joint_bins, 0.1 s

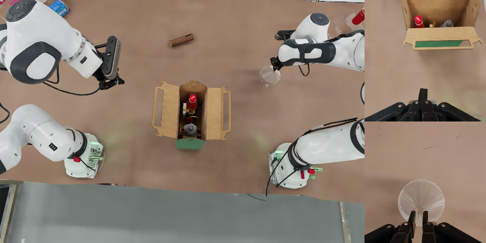R joints 8 0 1 -146 2 147 -1, 447 -456 110, -1 0 -100, 16 -99 0, 15. L joints -39 -57 -5 -149 -20 106 52, 184 255 413, 0 -34 -94, -100 1 0, 0. Camera -145 23 1114, 26 0 -96, 5 -100 1

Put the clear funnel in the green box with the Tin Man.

129 118 131 133 130 112 134 1 128 128 128 128 128 128 128 1
